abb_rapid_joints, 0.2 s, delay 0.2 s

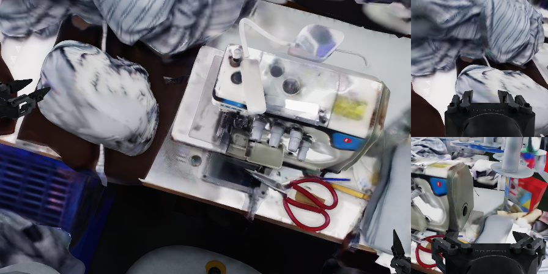R joints -120 73 71 136 20 -31 -38, 309 -327 187, 80 25 -55, 29 -96 0, 102. L joints 120 -43 -70 -99 -53 27 32, 378 496 102, 74 -27 -62, -16 -96 23, 50. Camera 120 33 1145, 24 8 -97, 30 -95 0
T_ROB_R: MoveAbsJ [-119.9,72.8,70.6,135.8,20.3,-31.1,-38.0], vmax, fine, tool0;
T_ROB_R: g_MoveTo 101.8;
T_ROB_L: MoveAbsJ [120.0,-42.8,-69.7,-98.9,-53.4,26.8,31.5], vmax, fine, tool0;
T_ROB_L: g_MoveTo 50.1;

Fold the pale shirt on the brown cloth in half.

T_ROB_L: MoveAbsJ [114.3,-36.2,-63.3,-87.0,-58.0,26.0,33.9], vmax, fine, tool0;
T_ROB_L: g_MoveTo 49.8;
